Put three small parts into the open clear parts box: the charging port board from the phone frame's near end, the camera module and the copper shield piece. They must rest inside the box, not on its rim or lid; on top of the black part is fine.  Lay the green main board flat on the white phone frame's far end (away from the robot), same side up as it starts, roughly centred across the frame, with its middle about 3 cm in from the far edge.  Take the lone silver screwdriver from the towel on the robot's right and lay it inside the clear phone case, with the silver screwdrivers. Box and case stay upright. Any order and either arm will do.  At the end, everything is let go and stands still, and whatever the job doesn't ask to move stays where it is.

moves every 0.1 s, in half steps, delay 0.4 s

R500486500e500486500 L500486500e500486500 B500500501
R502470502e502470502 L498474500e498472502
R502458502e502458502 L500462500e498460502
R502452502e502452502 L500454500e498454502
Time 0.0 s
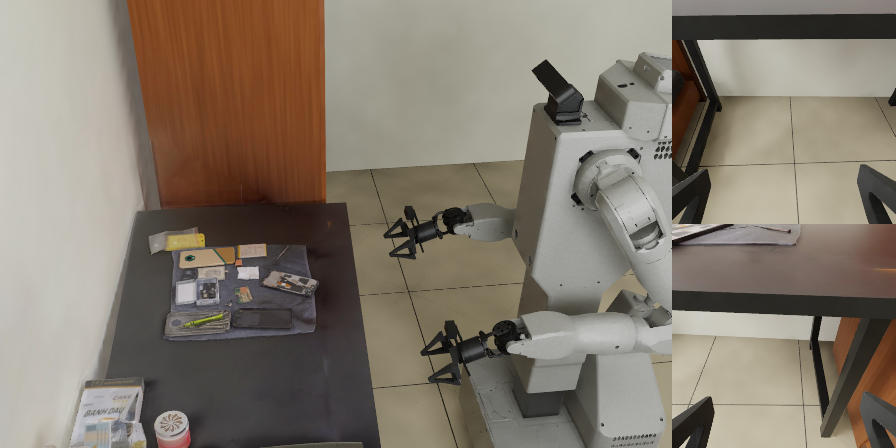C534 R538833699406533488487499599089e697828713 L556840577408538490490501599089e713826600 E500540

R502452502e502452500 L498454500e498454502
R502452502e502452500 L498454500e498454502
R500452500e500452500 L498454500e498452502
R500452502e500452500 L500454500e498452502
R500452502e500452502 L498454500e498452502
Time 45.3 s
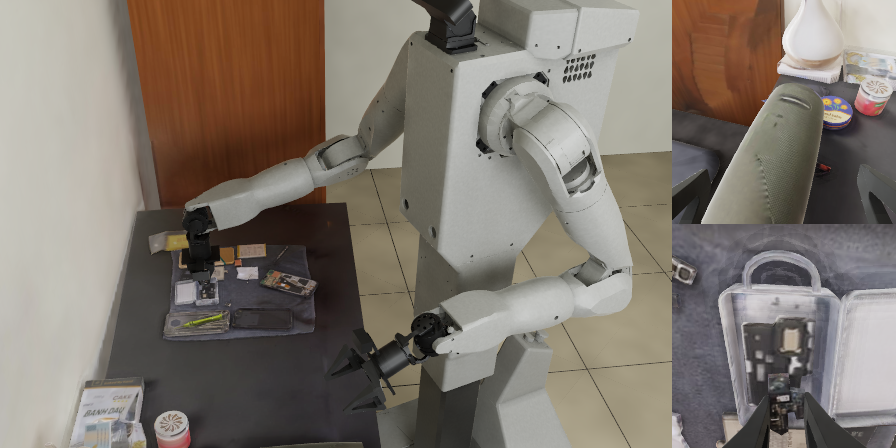C534 R408823640501600501401501485020e508749676 L499770488415538462460501592089e642756559 E500540

R500492496 L500496500
R500492496 L500496500
R499494497 L500496500
R500496500 L500496500
R500496500 L500496500
R500496500 L500496500
R500496500 L500496500
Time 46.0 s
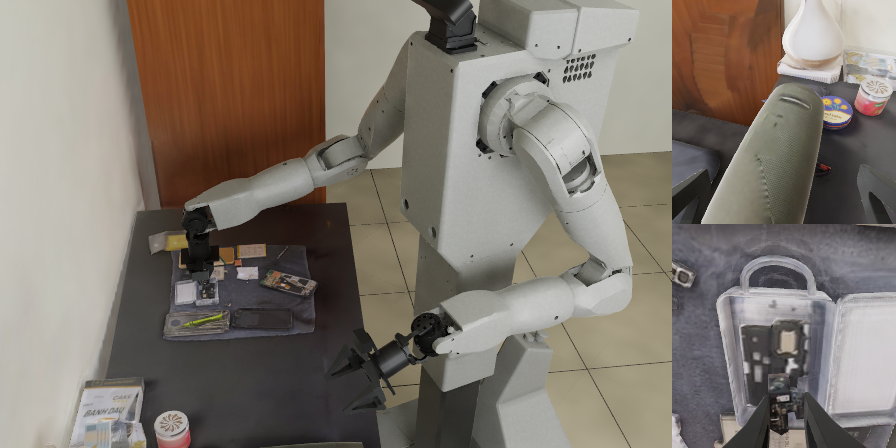C534 R408823639501600501401501485020e508749676 L499770488415538462460501592089e642756559 E500540

R500496500 L500496500
R500496500 L500496500
R500496500 L500494500
R500496500 L500496500
R500496500
R502502501500498500500 L500496500
R503510499 L500494500
R502516501 L500496500
R503520499 L500496500
R501512498 L500496500
R501504498 L500496500
R498498499500498500514 L500496500
R497498501500498500507 L500496500
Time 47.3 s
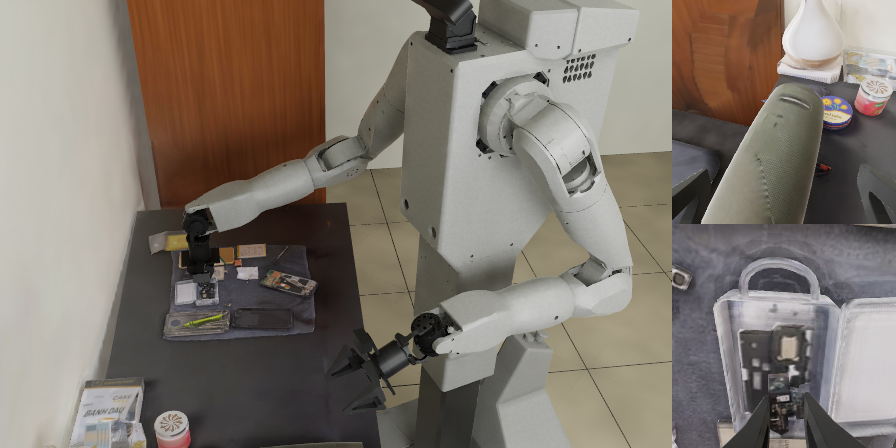C534 R408825639501600500401501484020e508750675 L499770488415538462460501592089e642756559 E500540

L500496500
L500496500
R500496500 L500496500
R500496500 L500496500
R500496500 L500496500
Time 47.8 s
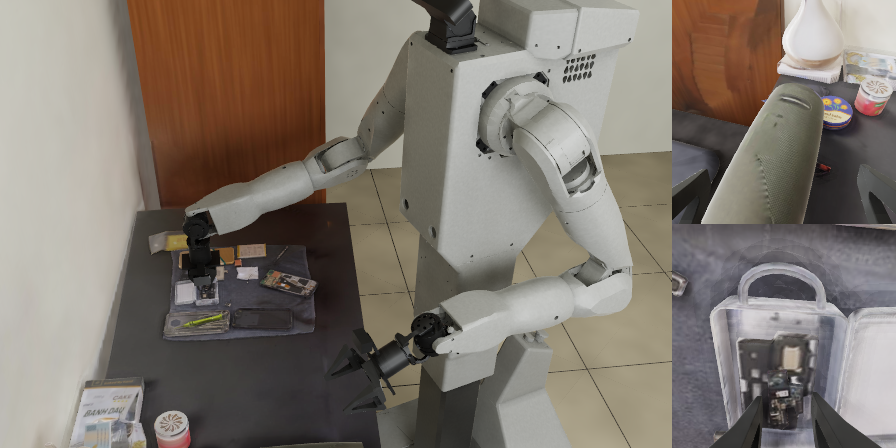C534 R408827639501600500402501483029e508750674 L499770488415538462460501592089e642756559 E500540

R501476503 L500496500
R502458501500502500500 L500496500
R519446526500506500500 L500496500
R533444559502512501500 L500496500
R550468579503510499500 L500496500
R557492577503508499500e547476581 L500496500
R558498570502506496500e545474575 L500496500
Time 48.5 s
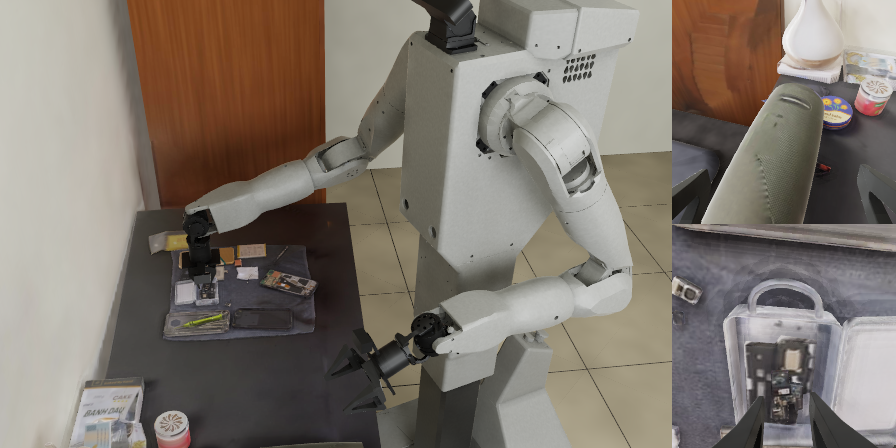C534 R409822637501600499402501482027e509749676 L499770488415538462460501592089e642756559 E500540

R540496547 L500496500
R532496550503506499500 L500496500
R534496551500508500500 L500496500
R539500550500506500500 L500494500
R536510541 L500496500
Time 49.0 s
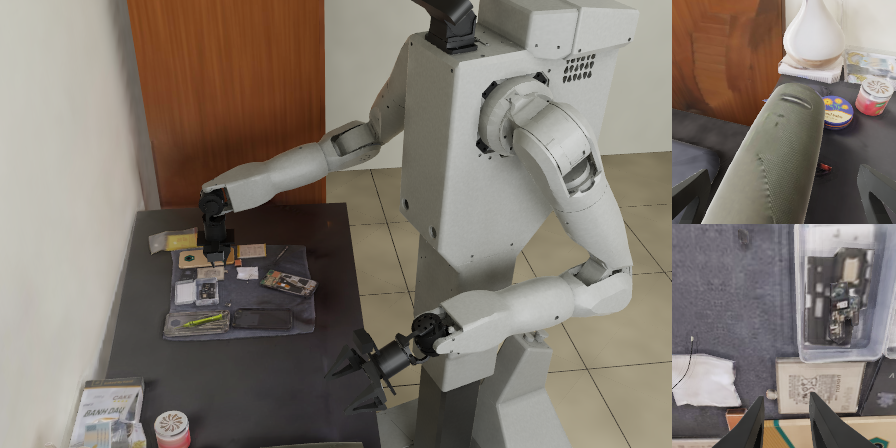C534 R419817652501600500401501489027e518746692 L499770488416538462460501591089e642756559 E500540

R527514528e518486523
R518514519500502500500e514488517 L500496500
R512512521 L500496500
R512512517500504500500 L500496500
R512508512 L500496500
